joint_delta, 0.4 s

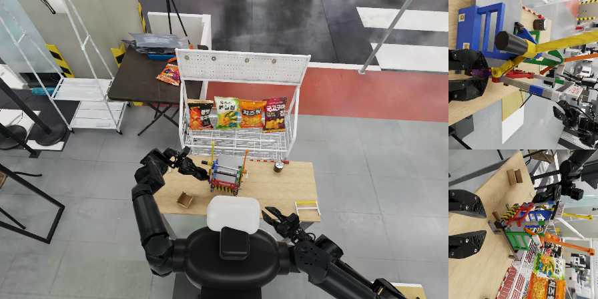R joints -98 -123 153 -143 -33 -3 2, 267 -185 191, 69 59 -42, 65 -76 0, 22. L joints 98 154 34 -45 100 -35 -77, 462 112 137, -26 -85 -45, -96 20 18, 10. Camera -125 42 1408, 52 -1 -85, 2 -100 3

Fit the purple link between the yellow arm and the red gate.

R500500500500500500500499 L495500498493497508506515
